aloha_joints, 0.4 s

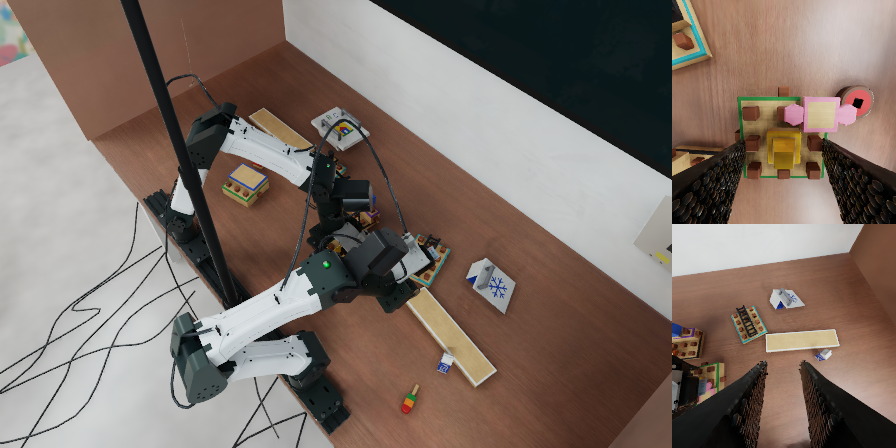R joints -12 45 50 -50 1 1, 239 -300 240, 69 -16 -70, -22 -97 1, 34. L joints -48 114 84 -50 9 40, 254 -75 79, -1 -24 -97, -100 0 1, 78. Camera -168 -549 1070, 38 44 -81, 76 -65 0
[-0.840, 1.990, 1.460, -0.875, 0.164, 0.706, 0.85, -0.202, 0.783, 0.878, -0.876, 0.011, 0.014, 0.38]

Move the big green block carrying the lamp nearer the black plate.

[-0.779, 1.755, 1.229, -0.793, 0.098, 0.383, 0.39, -0.202, 0.783, 0.878, -0.876, 0.011, 0.014, 0.38]
